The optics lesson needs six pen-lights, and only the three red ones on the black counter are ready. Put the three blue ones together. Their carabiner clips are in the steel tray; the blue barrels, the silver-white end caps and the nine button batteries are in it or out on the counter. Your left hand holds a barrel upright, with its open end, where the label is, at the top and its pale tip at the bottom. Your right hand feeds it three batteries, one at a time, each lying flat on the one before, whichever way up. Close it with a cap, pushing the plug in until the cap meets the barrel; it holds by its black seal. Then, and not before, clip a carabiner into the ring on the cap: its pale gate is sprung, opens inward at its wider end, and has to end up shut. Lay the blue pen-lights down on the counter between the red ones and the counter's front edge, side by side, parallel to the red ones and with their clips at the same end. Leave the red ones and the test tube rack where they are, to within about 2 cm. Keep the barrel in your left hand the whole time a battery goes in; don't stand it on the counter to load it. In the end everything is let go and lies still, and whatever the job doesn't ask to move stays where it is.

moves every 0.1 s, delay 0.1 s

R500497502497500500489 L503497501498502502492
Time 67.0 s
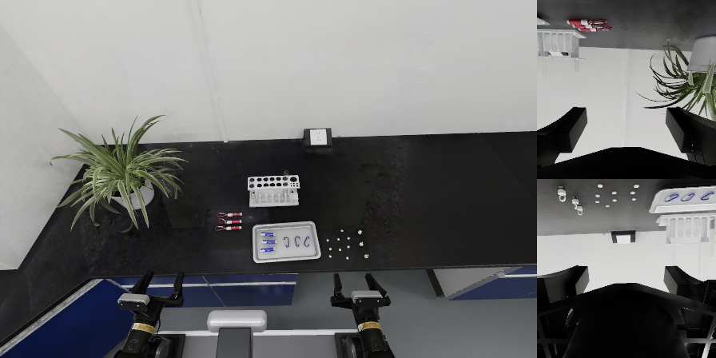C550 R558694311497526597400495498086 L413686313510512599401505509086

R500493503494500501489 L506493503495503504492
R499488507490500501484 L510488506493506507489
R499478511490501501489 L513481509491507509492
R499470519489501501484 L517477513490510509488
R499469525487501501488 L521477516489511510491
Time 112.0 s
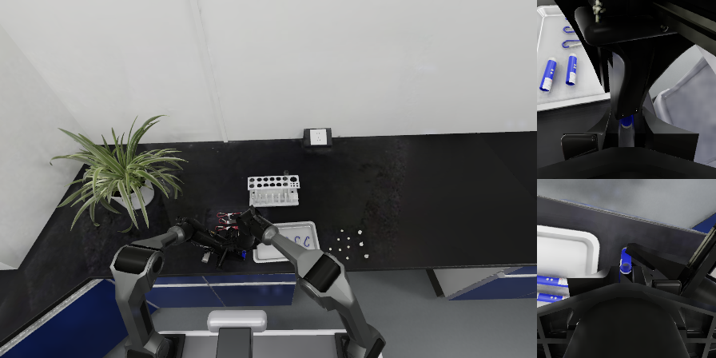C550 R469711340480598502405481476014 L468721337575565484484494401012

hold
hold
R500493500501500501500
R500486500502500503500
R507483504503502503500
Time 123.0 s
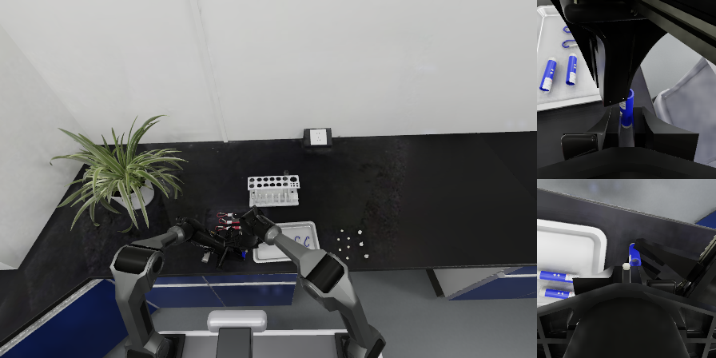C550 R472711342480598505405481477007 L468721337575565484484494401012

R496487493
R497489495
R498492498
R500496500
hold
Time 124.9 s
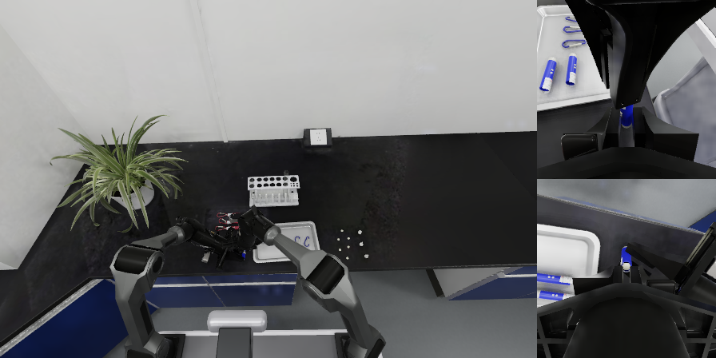C550 R470709340478598503405479475007 L468721337575565484484494401012

R501506501
R501503500
R501502500
R501502500
R500501502
R498500503
R498500503
hold
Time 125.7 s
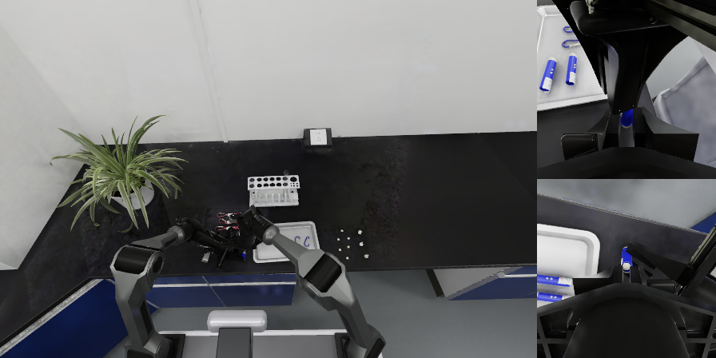C550 R469711340479598502405480476007 L468721337575565484484494401012

hold
hold
hold
R500495500502501501500
R500489501503500502500
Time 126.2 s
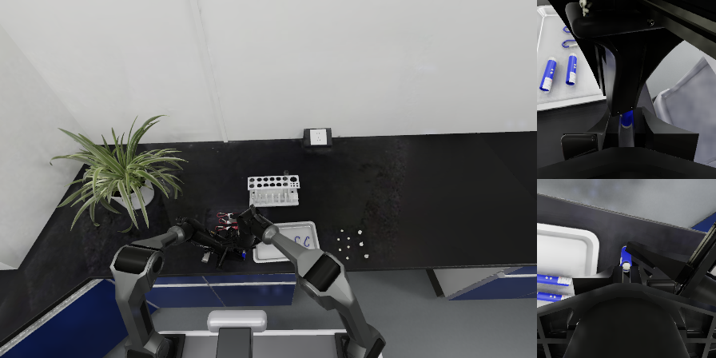C550 R469711340479598501405480476007 L468721337575565484484494401012

R500490500503500502500
R500491501502500502500
R500494500
R501496500
R501496500
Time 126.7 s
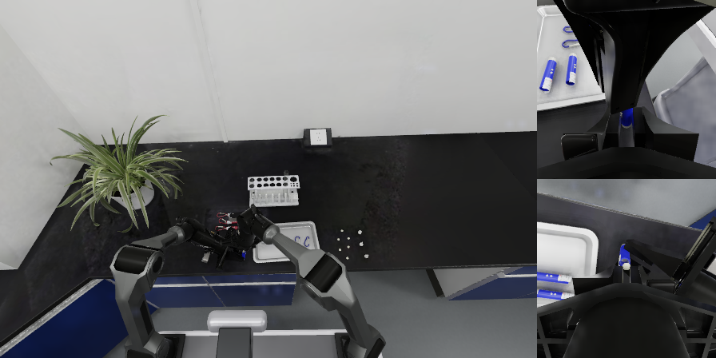C550 R469709341478598502405479476007 L468721337575565484484494401012

R501496500
R500497501
R500498501
hold
hold
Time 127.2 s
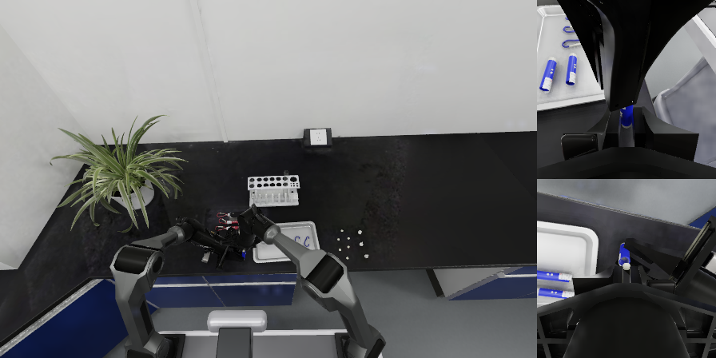C550 R469709341477597503405479476007 L468721337575565484484494401012

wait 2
R501502498
R503504497499499498500
R502504497
R501503498
R501503498
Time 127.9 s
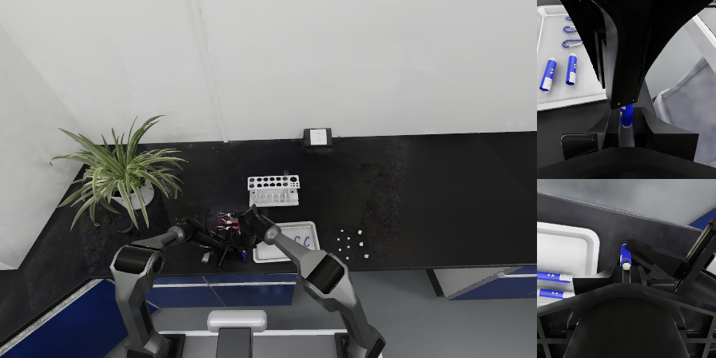C550 R470709340477597503405479476007 L468721337575565484484494401012

R501502498
R501503498
R501503498
R501505499
R501508499499500499500
R501510499498500498500
R500509499
R500507500
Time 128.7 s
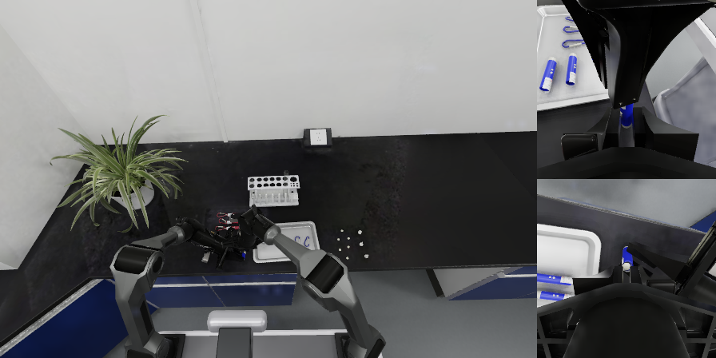C550 R470710340479598502405480476007 L468721337575565484484494401012

R500503500
R500502500
R498501501500500500500
R497500503501500501500
R497500503
R497500502
R497500502
R497500502
R497500502
R497500502
R498500502
R498500502
hold
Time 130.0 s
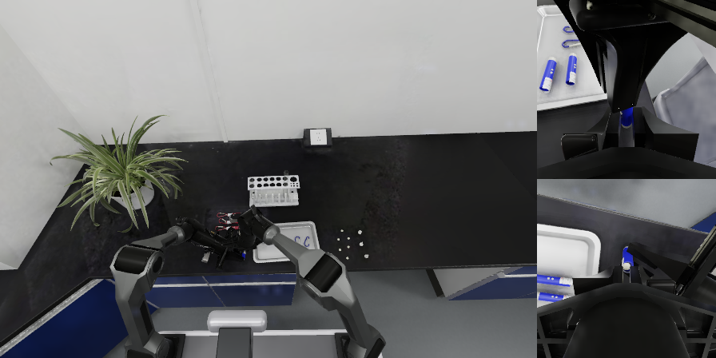C550 R470711340479598502405480476007 L468721337575565484484494401012

hold
hold
hold
R500500500500500500508
R500500500500500500508
R500500500500500500505
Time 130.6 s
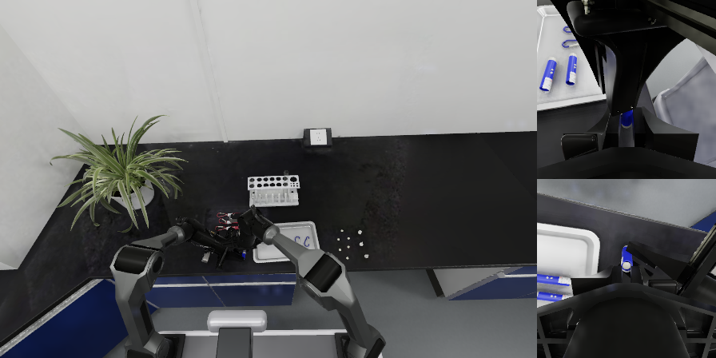C550 R470711340479598502405480476012 L468721337575565484484494401012

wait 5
R500493500501500501500
R499486500502500502500
R506483505503502502500
R514481509504504502500
R526485518504507501500
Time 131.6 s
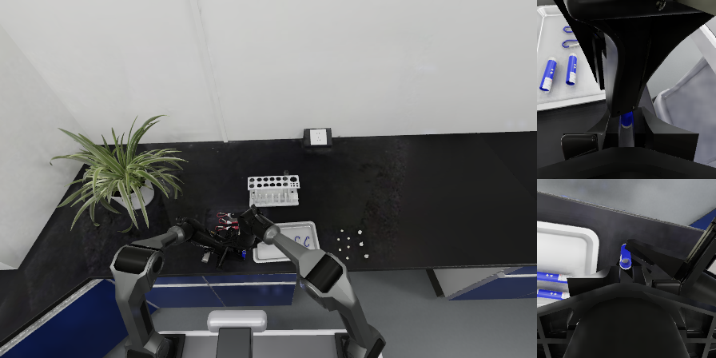C550 R470709341477597504405479476014 L468721337575565484484494401012

R535492524503509500500
R528497519502507499500
R530499519502507499500
R533500519502508499500
R536500521502508499500
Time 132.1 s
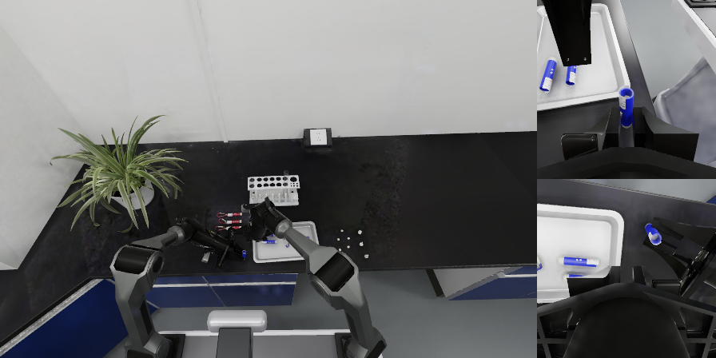C550 R479706348477597508404479484014 L468721337575565484484494401012

R539500522502509498500
R541501521502509498500
R543502520503509498500
R531501514502506498500
R531501513502506498500
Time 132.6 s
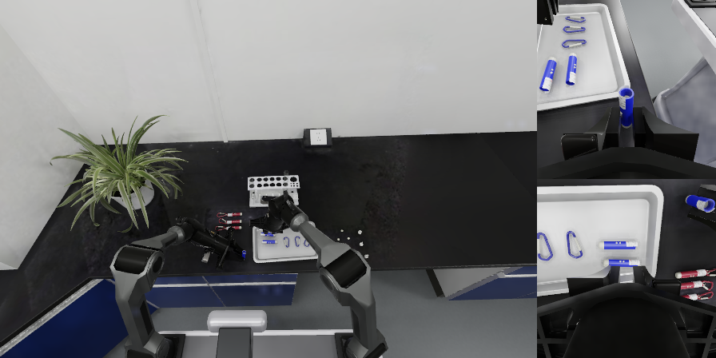C550 R493707356480597513402481496014 L468721337575565484484494401012

R535501513502507498500
R543503515502509498500
R533502511502507498500
R533502509502507498500
R536503509501507498500
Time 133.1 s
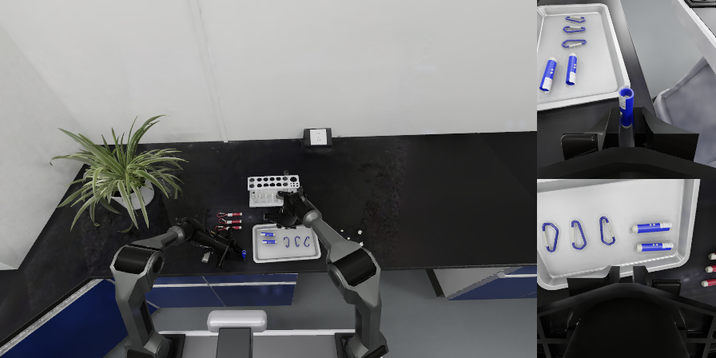C550 R506708362483597516402482505014 L468721337575565484484494401012

R544504510501509497500
R533503508501506497500
R534503506501506497500
R538503505501507498500
R546504505501509497500
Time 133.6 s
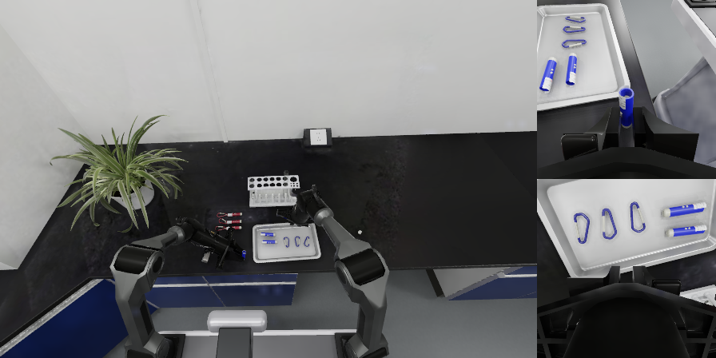C550 R520709365487597519402484515014 L468721337575565484484494401012

R534504504501506497500
R534504502501506497500
R538505500501507497500
R546506500501509497500
R534505500501507497500
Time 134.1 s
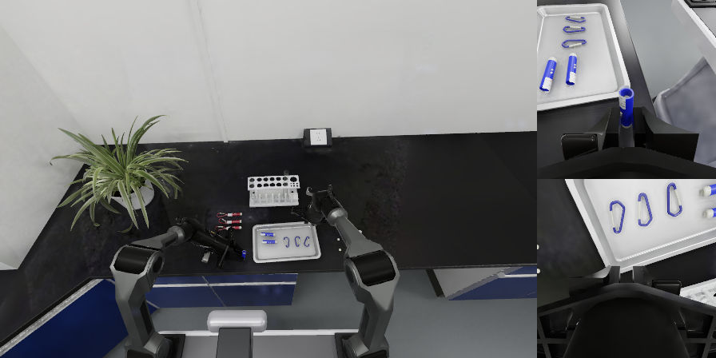C550 R534710366492597521404486525014 L468721337575565484484494401012

R534505499500506497500
R538505497500507497500
R546506495500509497500
R534505496500506497500
R534506494500506497500
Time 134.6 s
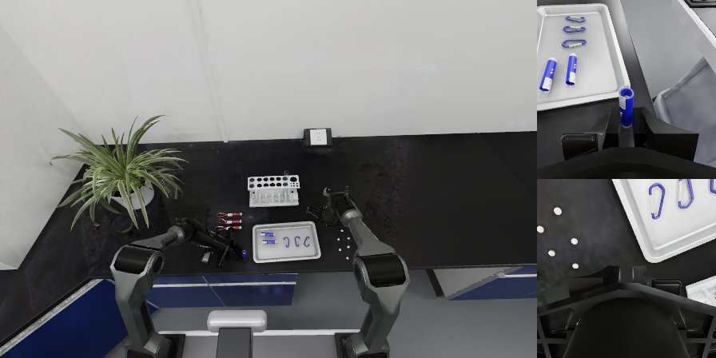C550 R549711366496597522407488535014 L468721337575565484484494401012

R537507492500507497500
R545508490500509497500
R533507492500506497500
R533507490499506497500
R536508487499506497500
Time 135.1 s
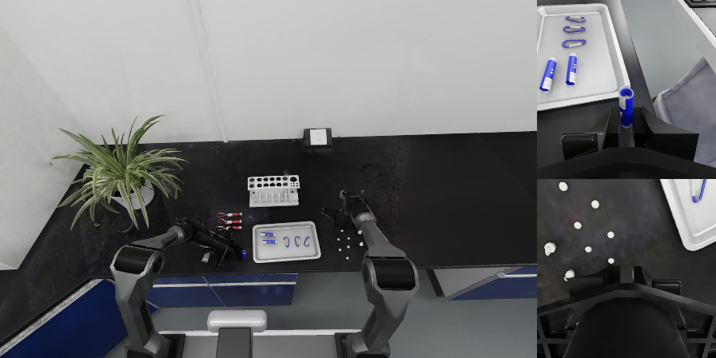C550 R562712364500597523411490544014 L468721337575565484484494401012

R542509485499508497500
R531507489499506497500
R526507489499505497500
R524507488498504498500
R525508487498505498500
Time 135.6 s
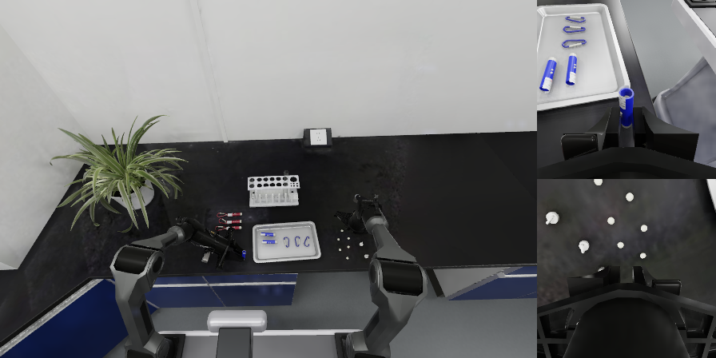C550 R574714360504597522415492552014 L468721337575565484484494401012

R523508488498504498500
R517507491499503498500
R514508492498502498500
R512508492498502498500
R512509491498502498500
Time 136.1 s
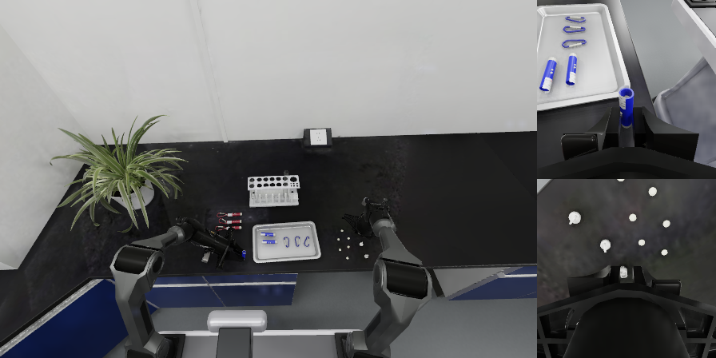C550 R580715357506597522418493556014 L468721337575565484484494401012

R511510491497502499500
R511510492497502499500
R511510492497502499500
R509510493497501499500
R506510493
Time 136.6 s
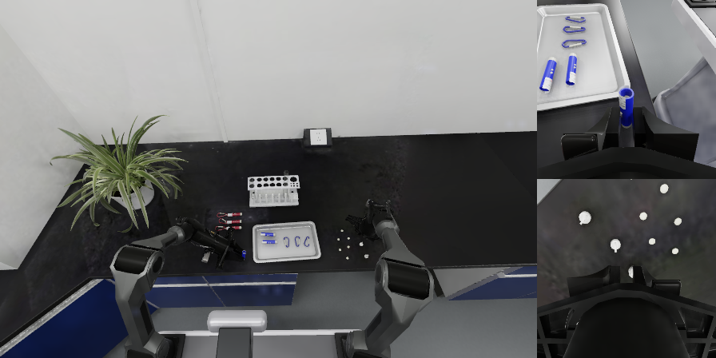C550 R583716356508598521419494559014 L468721337575565484484494401012

R504509494
R504509494
R504509495
R504509495
R503508496
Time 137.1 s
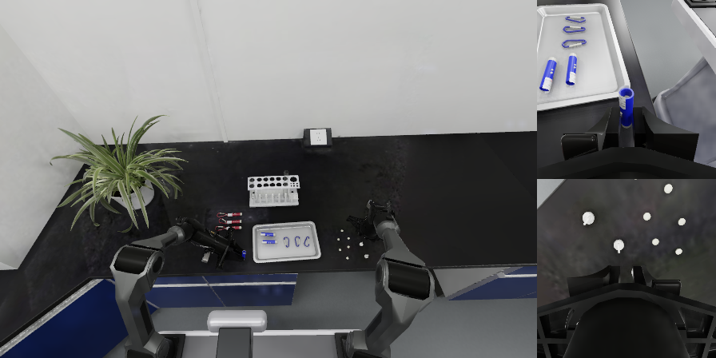C550 R584717355508598520419495559014 L468721337575565484484494401012

R502505497
R501503498
hold
hold
hold
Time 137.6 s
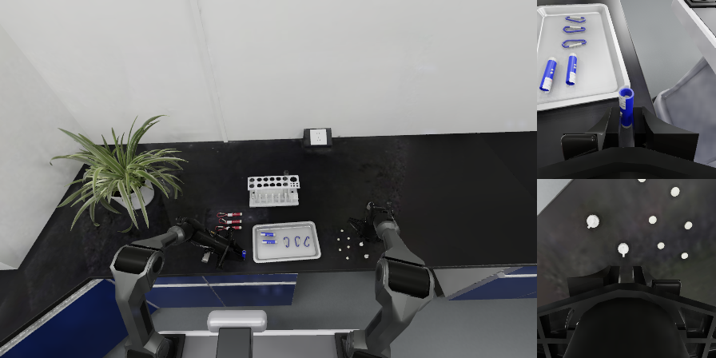C550 R585718354508598518419496559014 L468721337575565484484494401012

hold
R499506498497500501500
R498510495494500502500
R498511495493500502500
R499509496495500501500
R499506499
R499505500
